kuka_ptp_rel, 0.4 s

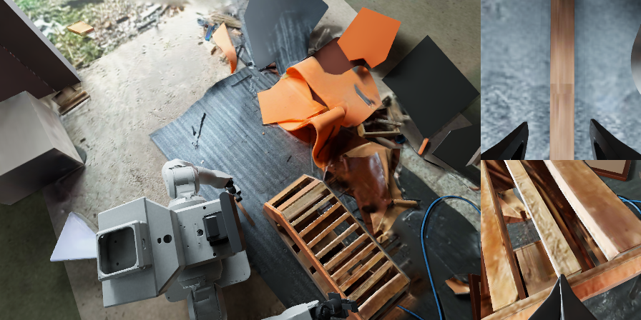R joints 8 -33 -5 106 -41 -40 -13, 591 -435 546, 83 -8 -55, -10 -100 0, 0. L joints -17 31 -25 -64 -21 -3 32, 219 293 64, 14 -40 -91, -94 -35 0, 53. Camera 151 -87 1896, 9 34 -94, 96 -27 0

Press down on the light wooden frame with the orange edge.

R: PTP_REL {A1 0.37, A2 -0.29, A3 0.01, A4 0.06, A5 0.33, A6 1.59, A7 0.52}
L: PTP_REL {A1 0.75, A2 -0.54, A3 -0.41, A4 1.74, A5 -0.22, A6 -0.78, A7 -0.47}
